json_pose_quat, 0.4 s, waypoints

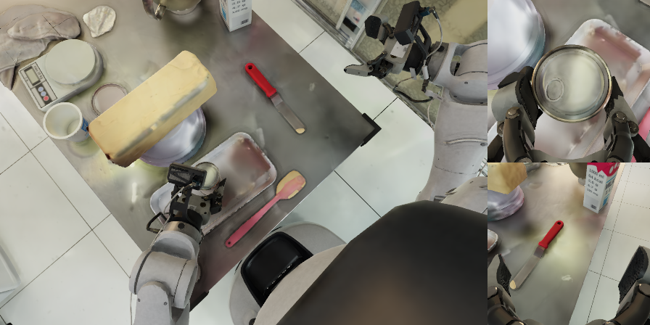R 355 -445 216, 89 37 -24, 38 -92 0, 121. L 369 -14 116, 46 -69 -56, -83 -56 1, 70. Camera 229 -2 796, 16 -15 -98, -68 -74 0
{"right": {"position": [0.355, -0.445, 0.216], "rotation": [0.122, -0.774, -0.153, -0.603], "gripper": 0.121}, "left": {"position": [0.369, -0.014, 0.116], "rotation": [0.225, 0.780, -0.414, 0.412], "gripper": 0.070}}

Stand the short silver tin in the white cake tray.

{"left": {"position": [0.361, -0.043, 0.115], "rotation": [0.238, 0.763, -0.437, 0.412], "gripper": 0.030}}
